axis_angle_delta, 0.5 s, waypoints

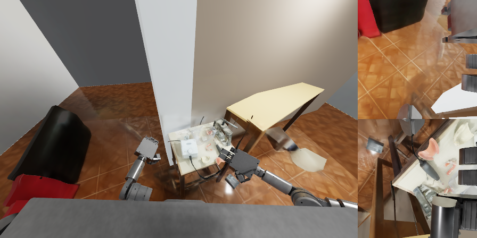R 382 -280 154, 38 -15 -91, -86 -41 -29, 65, tips -59 -55 143, -76 -129 142, -53 -149 141, -5 -90 64. L 430 229 154, -3 34 -94, 97 24 6, 75, tips -58 70 137, -72 151 129, -53 183 130, -11 105 32. Base. Camera 58 -1 807, 73 5 -68, 3 -100 -3

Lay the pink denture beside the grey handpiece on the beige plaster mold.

right position: 0.0 0.0 0.0; gripper: 6.7; thumb: 0.0 0.0 0.0; index: 0.0 0.1 0.0; middle: 0.0 0.1 0.0
left position: 0.0 0.0 0.0; rotation: -0.48 -0.88 -0.08 0.1; gripper: 7.7; thumb: 0.0 0.1 0.0; index: 0.0 0.0 0.0; middle: 0.0 0.0 0.0; ring: 0.0 0.0 0.0
base: 0.1 1.3 1.7
